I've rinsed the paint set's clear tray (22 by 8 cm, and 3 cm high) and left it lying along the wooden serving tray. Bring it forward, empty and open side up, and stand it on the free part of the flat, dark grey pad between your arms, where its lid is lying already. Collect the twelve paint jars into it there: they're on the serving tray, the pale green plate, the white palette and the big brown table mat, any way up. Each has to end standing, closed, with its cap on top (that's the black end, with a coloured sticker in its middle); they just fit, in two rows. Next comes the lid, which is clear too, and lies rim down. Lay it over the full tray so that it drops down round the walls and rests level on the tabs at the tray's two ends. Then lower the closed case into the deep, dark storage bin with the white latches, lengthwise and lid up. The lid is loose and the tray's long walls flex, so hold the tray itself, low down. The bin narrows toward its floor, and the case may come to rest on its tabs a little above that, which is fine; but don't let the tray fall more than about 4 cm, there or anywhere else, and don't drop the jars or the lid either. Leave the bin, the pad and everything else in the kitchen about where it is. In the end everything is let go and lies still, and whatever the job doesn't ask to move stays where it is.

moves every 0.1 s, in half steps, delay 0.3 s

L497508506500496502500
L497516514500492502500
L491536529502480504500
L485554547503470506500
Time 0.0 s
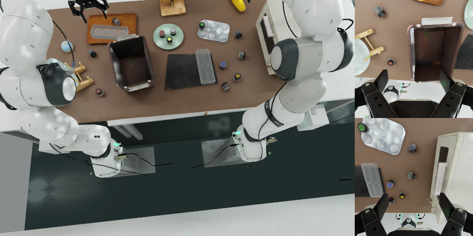C574 R591692451504599489599498513087e597632340 L409687420507598480597498523087e396633316

L480572558505464509500
L475580562505460511500
L476572554503464510500
L474570554503464512500
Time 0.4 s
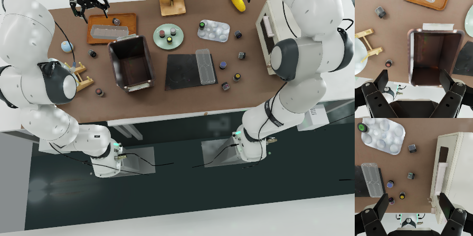C574 R591692451504599489599498513087e597632340 L408691424507598481595499532087e396633319

L472570555505462513500
L475562550505466513500
L473566551505464513500
L472570553505462513500
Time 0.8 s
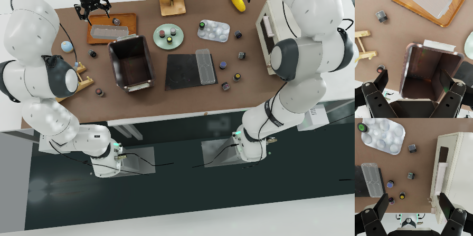C574 R591692451504599489599498513087e597632340 L406702432508598483587501549087e396635324

L473564549505466513500
L473568551505466513500
L472570555507464513500
L475562550507466513500
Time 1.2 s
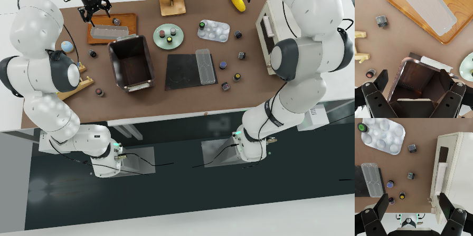C574 R591692451504599489599498513087e597632340 L403712440507599486577503564087e395638329

L475568552507464513500
L474570554505462513500
L477564550505466511500
L479568552505466511500
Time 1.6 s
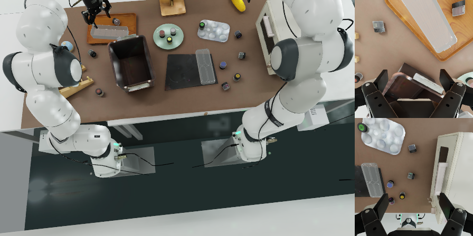C574 R591692451504599489599498513087e597632340 L401722447506599489564504577087e395641335

L478570558507464511500
L480562554507466511500
L480566556507464511500
L480570558507462511500
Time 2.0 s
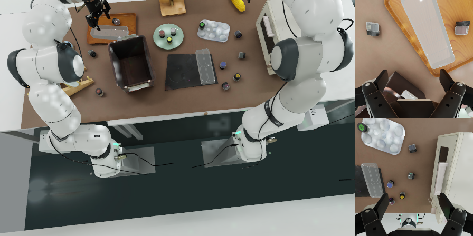C574 R591692451504599489599498513087e597632340 L398732453506599492549505587087e395644340

L482564552507466511500
L485566549505468511500
L486560543505472509500
L488554539505474509500
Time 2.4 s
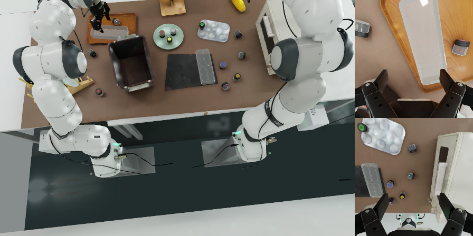C574 R591692451504599489599498513087e597632340 L396743459505600495532503595087e395648346

L489542533505480509500
L491534527505484509500
L494528523505488507500
L494522521503490506500
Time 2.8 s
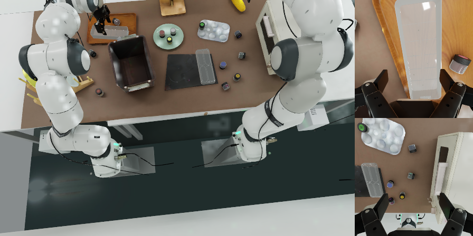C574 R591692451504599489599498513087e597632340 L394753464503600497518503598087e395652350

L492520517503492506500
L492520517503492506500
L494516517503492506500
L496516516503494506500
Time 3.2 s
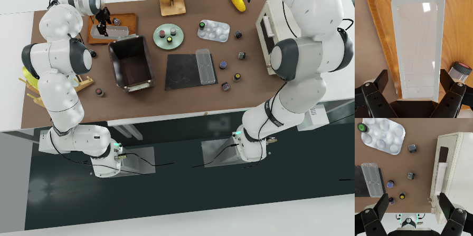C574 R591692451504599489599498513087e597632340 L394757465503600498512502599087e395654352

L497516514504496504500
L497512514504498504500
L495508512504498504500
L497504510
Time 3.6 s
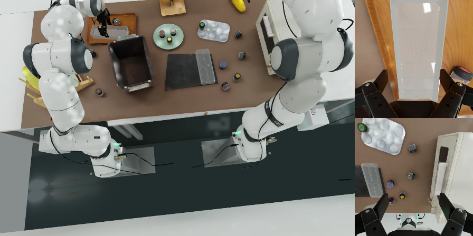C574 R591692451504599489599498513087e597632340 L394760466502600498509502600087e395655353

L497502510
L497500510
L497500510
L497502508
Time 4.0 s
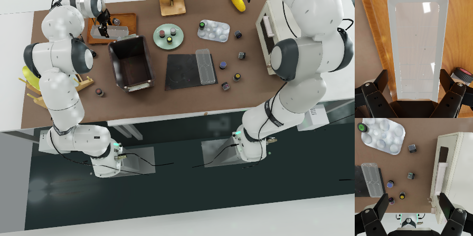C574 R591692451504599489599498513087e597632340 L394761466502600498509502600087e395656354

L497502506
L498502504
L496500502
L496500502
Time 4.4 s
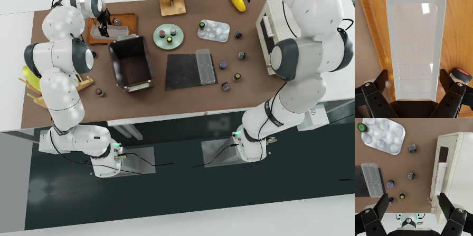C574 R591692451504599489599498513087e597632340 L393761467502600499508500600087e396656354

hold
hold
hold
hold
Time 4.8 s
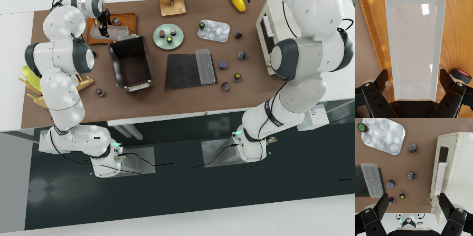C574 R591692451504599489599498513087e597632340 L393761467501600500508500600087e396656354

R491508505 L500504502
R483516508 L500510502
R464534520502500500500 L500520502
R446550533 L500528504
R451544529 L500524504
R445550530504502502500 L500520502
R442552532 L502514502
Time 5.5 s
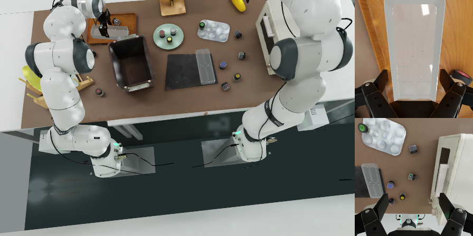C574 R589694452504599489599498514087e597633341 L393763467500600500508500600087e396656354

R436554534506502505500 L502508502
R430560535504502504500 L502504502
R426564537504502504500
R428564537504504504500
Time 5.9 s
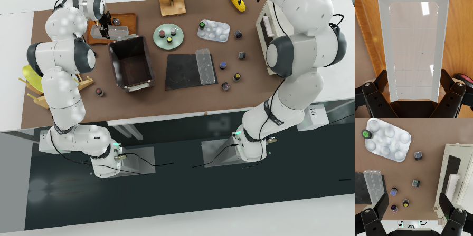C574 R582701457504599491599497514087e595634345 L393766468500600499508501600087e396658356

R428564539504504504500
R428564539504504504500
R430560539504502504500
R430560539504502504500
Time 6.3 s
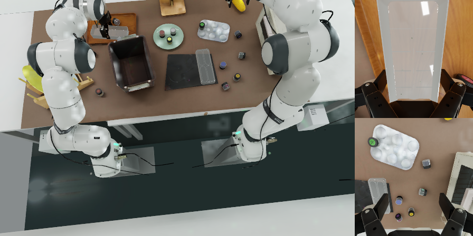C574 R573711462504600493599497514087e592636350 L393766468500600499508501600087e396658356

R427560543504502504500
R429558543503504506500
R429562545503504506500
R431564545503504506500
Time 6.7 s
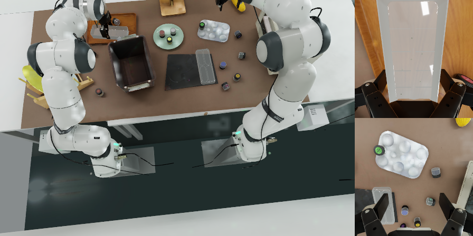C574 R565719466504600494599497514087e590639354 L393766468500600500508500600087e396658356

R433564543504504504500
R433568541504504504469
R438568540506502505469
R444564536504502504471
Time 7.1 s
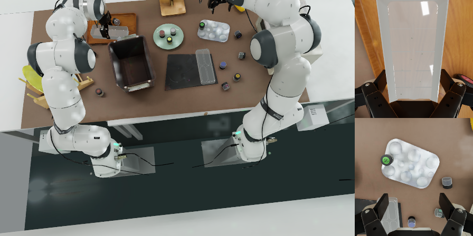C574 R555731471503600496599498514087e586644361 L393766468500600500508500600087e396658356

R457546530504502504487
R465538525
R472530521
R474528519
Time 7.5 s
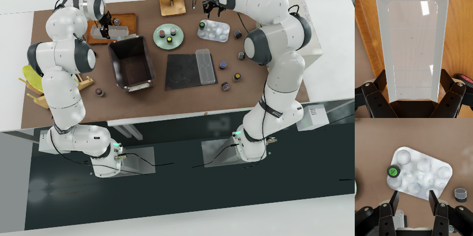C574 R548741475502600498599498514056e583648366 L393766468500600500508500600087e396658356

R476524518
R476522516
R478518516
R480518514
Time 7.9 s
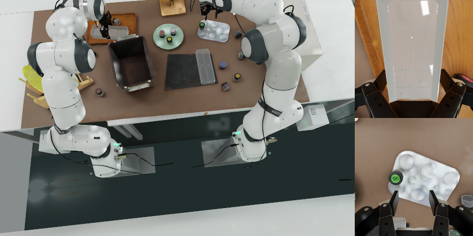C574 R545747477502600498599499514056e582651369 L393766468500600500508500600087e396658356

R481516512504504504500
R481518512
R483514510
R485510505
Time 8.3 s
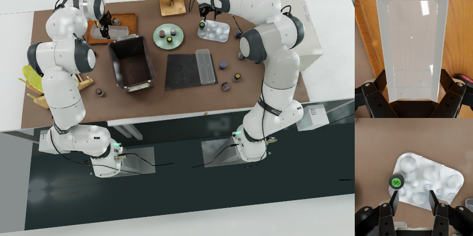C574 R544750478502600498599499514056e581652370 L393766468500600500508500600087e396658356

R487504505
R488500503
R488500503
R488500503
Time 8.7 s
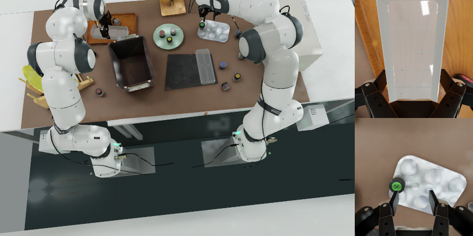C574 R544752479501600499599499514056e581653371 L393766468500600500508500600087e396658356

R488500503
R492500501
R496500502
hold
hold
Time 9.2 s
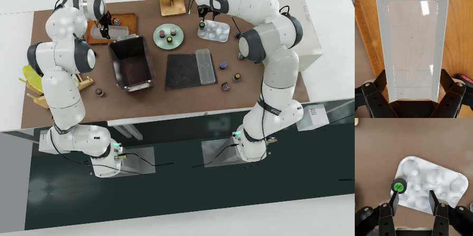C574 R542752479500600500599500513056e580653371 L393766468500600500508500600087e396658356

hold
L500500500500500500460
L500500500500500500460
L500500500500500500460
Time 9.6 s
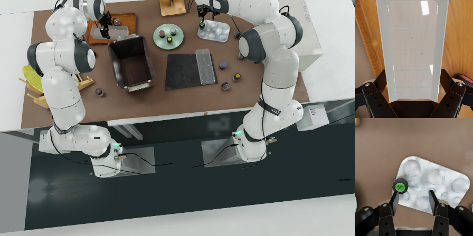C574 R542752479500600500599500513056e580653371 L393766468500600500508500600087e396658356

L500504496498500500460
L500504496498500500460
L500504496498500500460
L500504496498500500460
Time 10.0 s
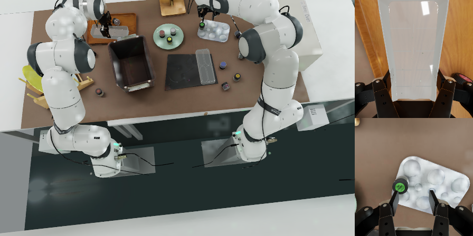C574 R542752479500600500599500513056e580653371 L393766469500600500508500600070e396658356

L500504496
L500496496
L500488496
L500464496
L500438496
L500408496
L501386494500502500490
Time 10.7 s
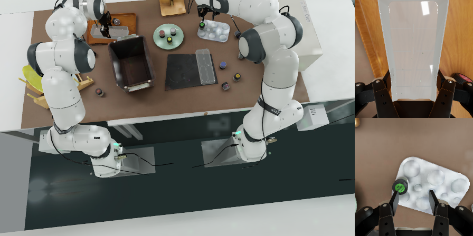C574 R542752480500600500599500512056e580654371 L393766468500600500508500600070e396658356

L501382490
L504382480502506500490
L509384473502510502490
L511388467500514502490
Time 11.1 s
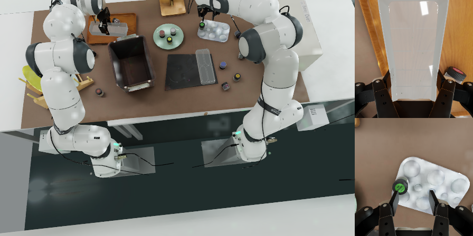C574 R542752480500600500599500512056e580654371 L393757469501600499508501600070e396656354

L518390458500520502490
L521394450500524502490
L524398442502526504490
L517424450502520504490
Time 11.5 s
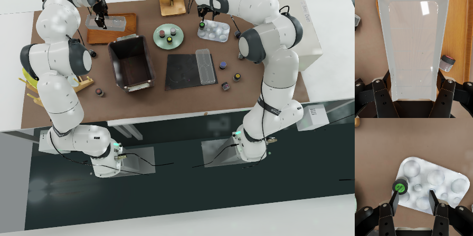C574 R542752480500600500599500512056e580654371 L395743467502600499511501599070e396651349

L520432440501520506490
L523434432499522506490
L530428423499526506490
L521440434501522506490
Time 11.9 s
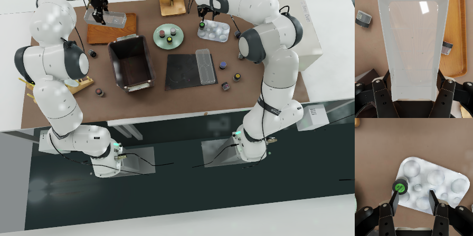C574 R542752480500600500599500512056e580654371 L399730462503600499520500598070e397646343

L523438430501522508490
L526440426501524508490
L533436419501526508490
L521448432501522508490
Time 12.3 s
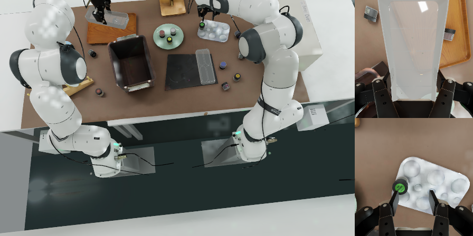C574 R542752480500600500599500512056e580654371 L405723456504600499528500596070e397642337

L526450428503522508490
L528452424503524508490
L537452417501526508490
L525460430501522508490
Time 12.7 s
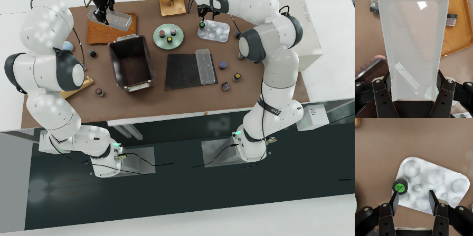C574 R542752480500600500599500512056e580654371 L412716449504600499537500593070e398638330

L532462429503522508490
L536464427503522508490
L544466422503526508490
L531472433503522508490
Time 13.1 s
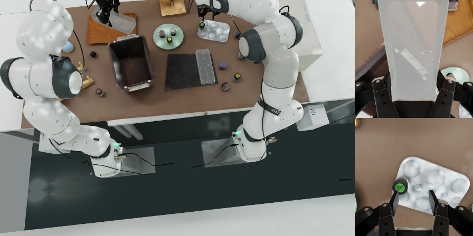C574 R542752479500600500599500512056e580654371 L419710441504600498545500589070e399635324

L535476433503522508490
L537480431503522508490
L548484427503526508490
L534486439503520508490
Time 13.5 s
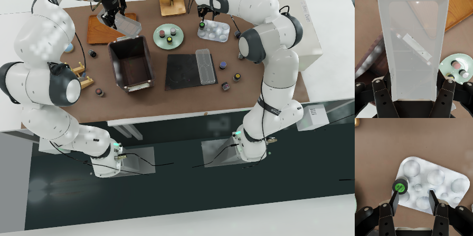C574 R542752479500600500599500512056e580654371 L428707434504600498553500585070e400633318

L538490440503522508490
L540496440505522509490
L551500435505526507490
L536498447505520507490
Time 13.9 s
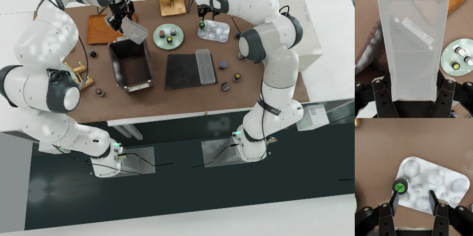C574 R542752479500600500599500512056e580654371 L437706427503600498560500580070e401632314

L539504450507522507490
L543510454508522505490
L553518453508526505490
L538512462508520505490
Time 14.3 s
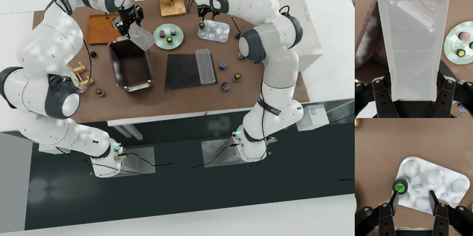C574 R542752479500600500599500512056e580654371 L447707420502600496567501574070e402632311

L542518462508522505490
L546522465508522503490
L554530463508526503490
L541524472508520503490
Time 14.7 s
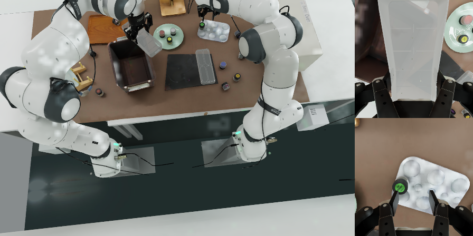C574 R542752479500600500599500512056e580654371 L456710415502600496574502568070e403631310

L543530474508522503490
L546536479508522503490
L556546480508526503490
L544538486506520505490
